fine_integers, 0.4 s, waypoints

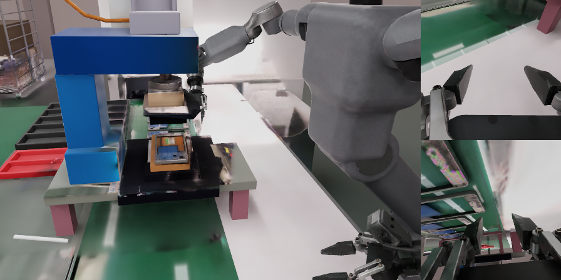R 369 -439 47, 8 74 -67, -99 11 0, 45. L 238 393 75, 72 -50 -47, -58 -82 -1, 73. Camera 499 821 514, -14 -91 -40, -99 15 0
36880,-43942,4724,-16132,18102,7205,4468,23815,39299,7495,23473,-7526,14076,7289

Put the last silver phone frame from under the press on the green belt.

30150,-43095,8056,-14884,18845,6630,5990,23820,39296,7495,23469,-7530,14083,7346
